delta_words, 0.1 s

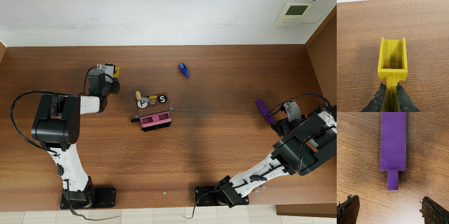R 491 826 337, -15 88 45, 95 0 32, 63. L -247 823 560, 9 54 83, 99 2 -12, 11. Camera 878, 1 90 43, 100 -2 0

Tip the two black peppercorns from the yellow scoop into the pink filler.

R right 0 tipaway 0 open 1 L right 8 down 9 away 23 tipaway 2 tipright 1 close 11
